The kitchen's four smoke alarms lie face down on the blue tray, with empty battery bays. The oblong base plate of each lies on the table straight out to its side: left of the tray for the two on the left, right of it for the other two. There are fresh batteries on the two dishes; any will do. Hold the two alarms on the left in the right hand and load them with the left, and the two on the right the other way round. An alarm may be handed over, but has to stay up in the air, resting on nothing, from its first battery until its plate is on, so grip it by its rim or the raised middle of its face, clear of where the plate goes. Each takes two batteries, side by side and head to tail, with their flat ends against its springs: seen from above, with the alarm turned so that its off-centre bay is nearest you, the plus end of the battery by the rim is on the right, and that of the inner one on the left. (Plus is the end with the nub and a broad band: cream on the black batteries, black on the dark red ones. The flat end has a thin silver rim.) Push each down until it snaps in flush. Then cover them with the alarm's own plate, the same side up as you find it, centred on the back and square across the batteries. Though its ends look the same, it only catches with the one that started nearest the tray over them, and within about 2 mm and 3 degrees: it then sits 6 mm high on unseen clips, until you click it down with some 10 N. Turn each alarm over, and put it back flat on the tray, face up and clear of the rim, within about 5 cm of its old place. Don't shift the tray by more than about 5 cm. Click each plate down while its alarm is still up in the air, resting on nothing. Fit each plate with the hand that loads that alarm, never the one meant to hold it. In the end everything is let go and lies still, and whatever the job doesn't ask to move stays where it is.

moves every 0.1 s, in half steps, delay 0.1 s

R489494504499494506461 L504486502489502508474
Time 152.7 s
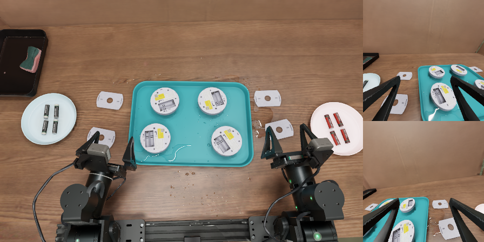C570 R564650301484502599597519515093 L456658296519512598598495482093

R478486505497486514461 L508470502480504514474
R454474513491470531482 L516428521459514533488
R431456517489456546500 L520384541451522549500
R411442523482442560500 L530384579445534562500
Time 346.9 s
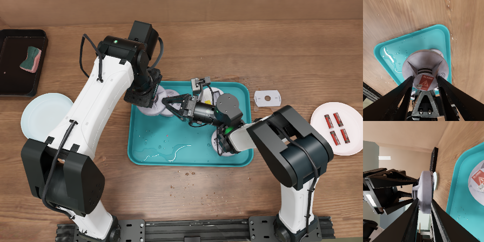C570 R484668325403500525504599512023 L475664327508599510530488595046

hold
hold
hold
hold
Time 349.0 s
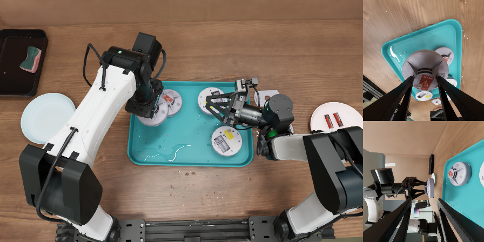C570 R518662322405506531507600502049 L476668317505600504534495594046

R550486547516518459500 L506598429493512510490
R525488563526514443500 L496614462494504508490
R517492569527512431500 L491614473494502508490
R512494566527500418518 L495580488497500505490
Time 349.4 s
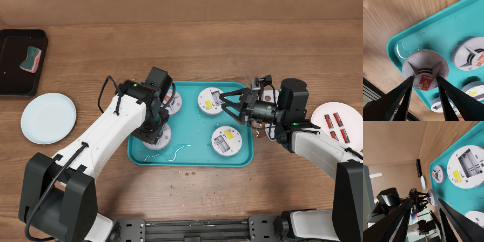C570 R527666325411531534527595484049 L478683306503600501541498591046

R506496565525486408518 L495560488493500505490
R494500566524468398509 L495540491493500505490
R487518567516454390500 L497532496496500504490
R477532560512438385500 L498526495496500504490
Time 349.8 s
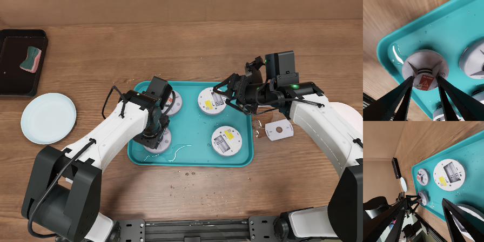C570 R526666329427564525561577483067 L477690305503600501541498591046

R474534558512428385500 L496522494493498505490
R479544543514418391500 L497520496493498505490
R486554529511414396500 L497518496496500504490
R504562524514438427500 L498502499496500504524
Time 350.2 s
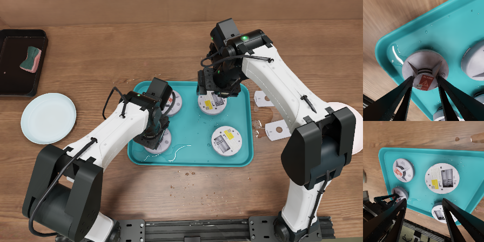C570 R517672333468595498594532509067 L477692305503600501541498591046

R514564531517462457500 L497486496496500504524
R522538524513482478500 L499486502498500504520
R524522514505490485500 L505486512
R519516507501494489500 L506488514
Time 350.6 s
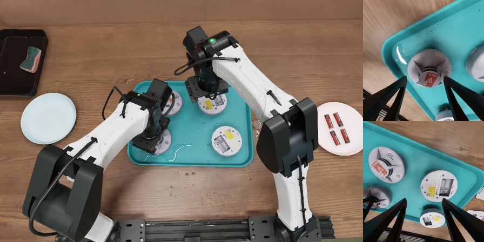C570 R515680334496600498594505535067 L476691303501600498541502591068

R514514507500496491500 L506488514
R514514507500496491500 L505488513
R513514506502496492500 L505488513
R510510507501498494500 L504492511
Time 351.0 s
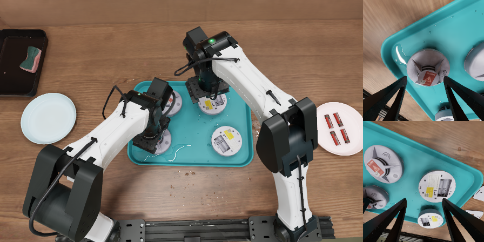C570 R515681334497600498593503536067 L477691303501600498541501591068

R507506504 L502496505
R505504503
hold
R499496502
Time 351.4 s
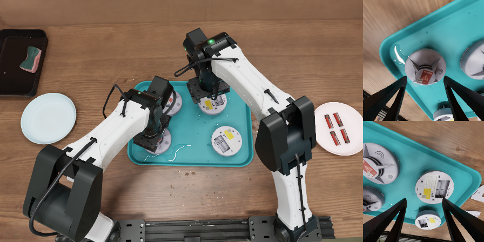C570 R517682335501600498593500537067 L477690305501600500541500591068

R497496501
R497496501
R497496501
R497496501
hold
R497496501
R497496501
R497496501
R497496501
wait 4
L501484503498498499500
L500468504
L502434510507496481500
L504408511512496466500
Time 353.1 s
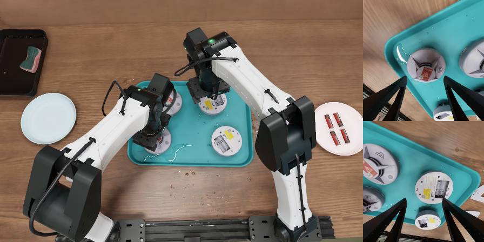C570 R517682335501600498593500537067 L477687305500600499541501591068

L505404518533498434500
L508414529550500408500
L508436520561512403500
L514454503563526408500
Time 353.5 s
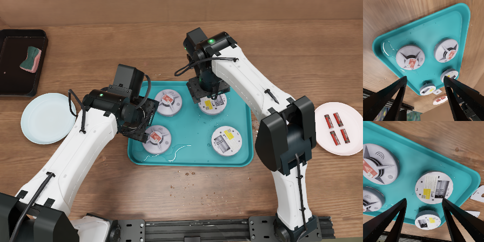C570 R517682335501600498593500537067 L475673311525595519532473591068

L529456505573538420486
L534452508579546430486
L541458498577550444493
L541468485569552454500
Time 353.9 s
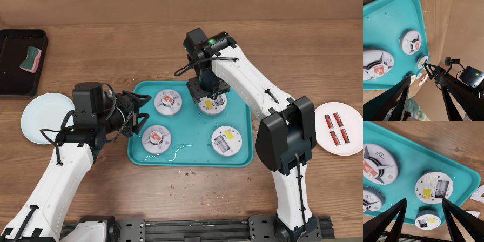C570 R517682335501600498593500537067 L475662321564553555518419557055

L545482467560552465500
L544500452552552472500
L543508430546552478500
L541512413541554485500
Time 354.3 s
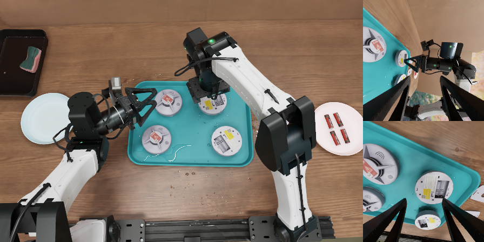C570 R517682335501600498593500537067 L481653322583514554512401508055

L531520415525544490500
L522522424512536495500
L514524444499524497500
L509520460496516498500
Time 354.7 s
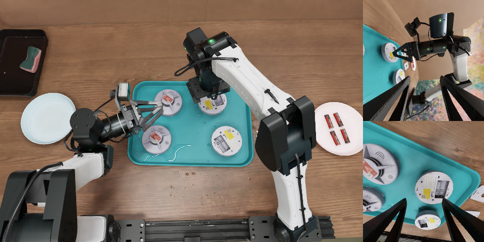C570 R517682335501600498593500537067 L486652313592500539506401485055

L503520470496510500500
L501520476494508499500
L500520478494506499500
L502520479494506499500
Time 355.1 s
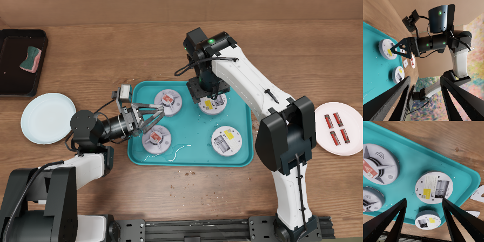C570 R517682335501600498593500537067 L486653311594499535505401484055

L501514485496504500500
L500506491
L498502495
hold
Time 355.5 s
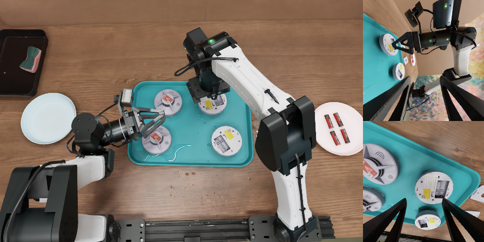C570 R517682335501600498593500537067 L487655309594500533504401487055

hold
L496498503
hold
hold
hold
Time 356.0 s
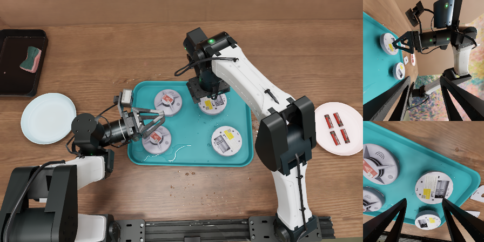C570 R517682335501600498593500537067 L487655309594500533504401487055

hold
R504516502499506502500
R506532501499512502500
R509532495497512501500
R515538487494510499500
R512536490494508499500
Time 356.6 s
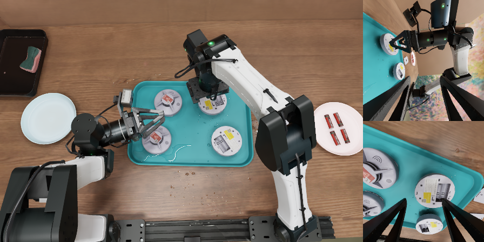C570 R517685336500600500594500534067 L486655309594500533505401487055

R511536487494506499500
R511534487494504499500
R511536487494504499500
R511532487494504499500
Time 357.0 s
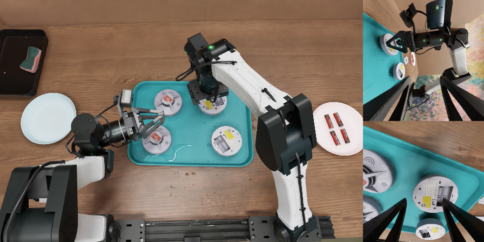C570 R517688336499600500595501532067 L486655309594500533505401487055

R509532487494502499500
R509532487494502499500
R509532487494502499500
R509528487493502496500
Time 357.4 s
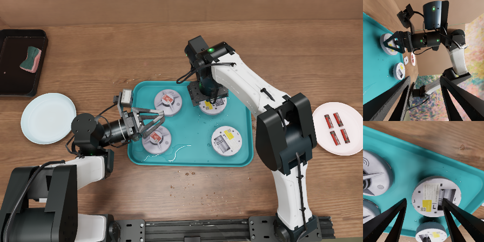C570 R517691336499600501595501531067 L486655309594500533505401487055

R509522487493502496500
R509522487492502498500
R509522487492500498500
R509522487493500496500
R509522487493500496500
R508520488495500497460
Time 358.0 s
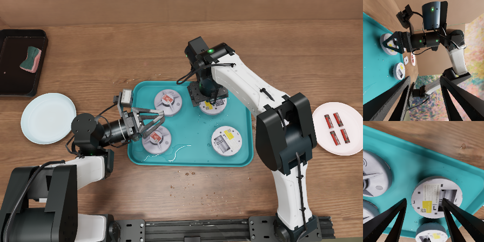C570 R517692336499600500595501531067 L486655309594500533505401487055

R507516490494500499460
R504512496496500500460
R504512496496500500460
R504512496496500498460
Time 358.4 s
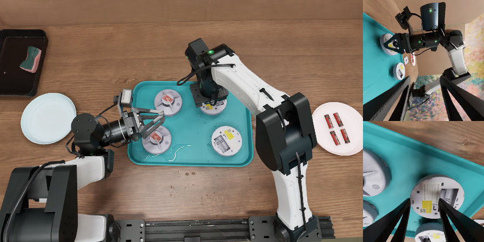C570 R518692335500600499595500531053 L486655309594500533505401487055

R504512496
R504512496
R504512496
R504512496
R504512496
R504512496
R504512496
R504512496
R504486496
R504462497
R511418501502532501490
R509378518515564505490
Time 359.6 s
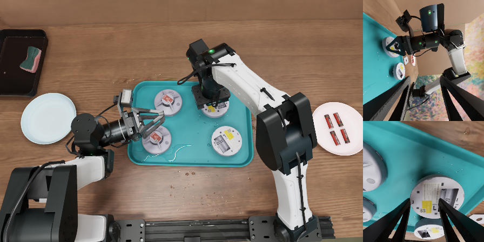C570 R519692333502600495595500530053 L486655309594500533505401487055

R517382520522602509490 L509500509
R523388520528626511490 L517502520502498501500
R529400514527642513490 L546512534
R535420502522650515490 L570526543
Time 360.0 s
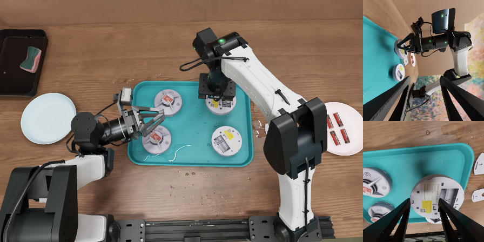C570 R523681333501600497600499492053 L487654310594500533505401485055

R534436494516652517490 L587540545
R534438490515652519490 L591544547497494501500
R525430494514622516490 L591546541497492501500
R518422495512592512490 L591548536496492500500
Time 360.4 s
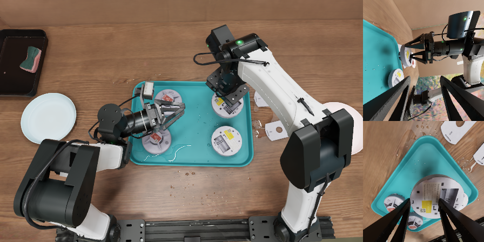C570 R530674332497600505563506422053 L502658316595500531505401485055

R509434500512556508490 L569542527497492501500
R501446507513532506490 L550536520496492500500
R497448514515516505490 L527524513497492501500
R497448514516508503490 L516518508497494501500
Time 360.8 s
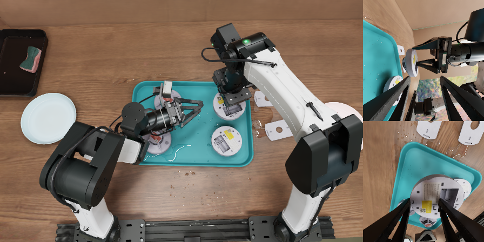C570 R532671330497600505538506408053 L512662319595500532505401485055

R497448514516504503490 L509516504
R497450514516502503490 L508516502
R498456513514502503490 L509516500
R501472507511500501490 L510516498
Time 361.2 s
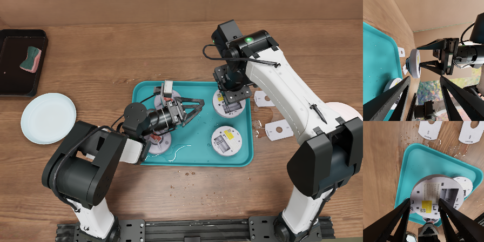C570 R531667331495599509535510407053 L513663320594500535505401485055

R501490503 L508514497
L505508498
R502504501
R502504501
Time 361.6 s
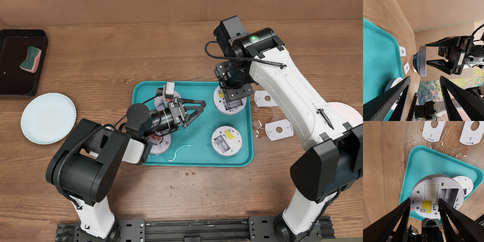C570 R532664332495599513534514407053 L514665320594501535506401486055

R500504500
R501504498
R501504498
R501504498
R501504498
R501504498
R501504498
R499504497
R499504497
R501504498
R501504498
R501504498
R501504498
R501504498
R501504498
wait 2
